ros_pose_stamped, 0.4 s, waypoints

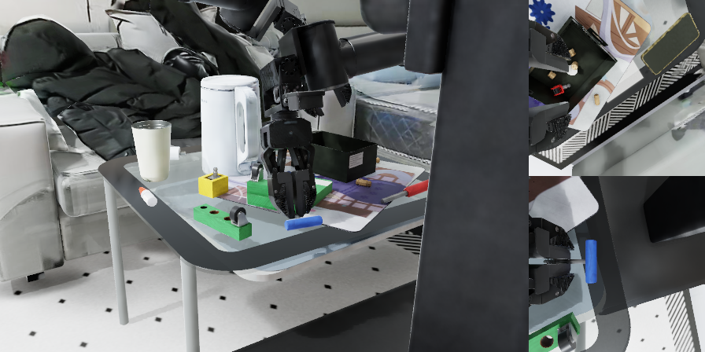R 140 89 34, -34 6 -94, 22 98 -1, 7. L 370 -176 153, 1 -54 -84, -57 -69 44, 44. Camera -527 573 387, 80 -50 -33, -53 -85 0
right_pose: {position: {x: 0.1400, y: 0.0892, z: 0.0341}, orientation: {x: -0.108, y: -0.979, z: -0.013, w: 0.173}}
right_gripper: {position: 0.0069}
left_pose: {position: {x: 0.3703, y: -0.1764, z: 0.1534}, orientation: {x: 0.917, y: -0.286, z: 0.086, w: 0.266}}
left_gripper: {position: 0.0437}

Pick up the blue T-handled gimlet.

right_pose: {position: {x: 0.1250, y: 0.0288, z: 0.1233}, orientation: {x: -0.271, y: -0.935, z: -0.163, w: 0.163}}
right_gripper: {position: 0.0000}
left_pose: {position: {x: 0.3703, y: -0.1764, z: 0.1535}, orientation: {x: 0.917, y: -0.285, z: 0.086, w: 0.266}}
left_gripper: {position: 0.0442}
